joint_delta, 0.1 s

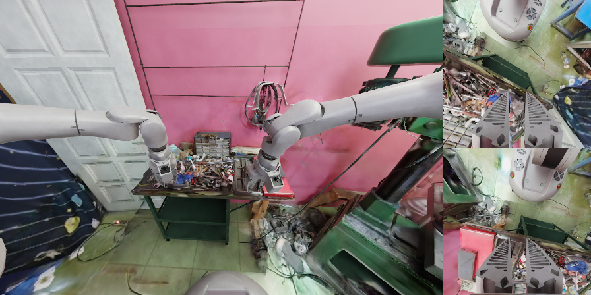R joints 71 -51 -127 -127 -20 25 59, 451 -120 190, 25 5 -97, -21 98 0, 39. L joints -69 69 128 -123 14 -6 -74, 492 290 190, 22 13 -97, -50 86 0, 42. Base. Camera 46 24 649, 86 1 -50, 1 -100 0

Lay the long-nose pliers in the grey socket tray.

R500500500500500500500501 L500500500500500500500499 B510499500
